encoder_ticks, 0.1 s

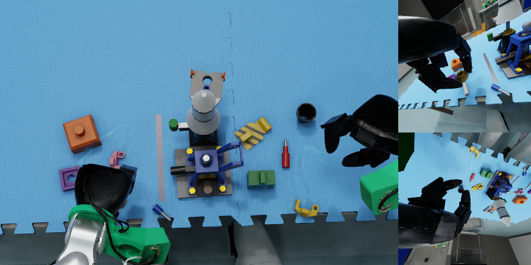R joints -28 -71 24 23 3 -41 26, 285 -210 190, -14 34 -93, 67 72 17, 20, tips -2 69 133, -2 96 131, -43 38 56. L joints -19 65 -51 -28 33 37 -9, 254 155 83, 5 11 -99, -86 51 1, 29, tips 10 -68 133, 8 -102 134, -37 -38 67. Camera 79 29 1040, 29 -2 -96, -7 -100 0
1728,1244,2319,2310,2079,1587,2341,20,-2,69,133,-2,96,131,-43,38,56,1829,2782,1473,1728,2420,2469,1949,29,10,-68,133,8,-102,134,-37,-38,67

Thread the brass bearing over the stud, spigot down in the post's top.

1728,1244,2319,2310,2079,1587,2341,27,-2,70,133,-2,96,131,-43,38,56,1742,2709,1419,1705,2482,2523,1849,0,10,-68,133,8,-102,134,-37,-38,67
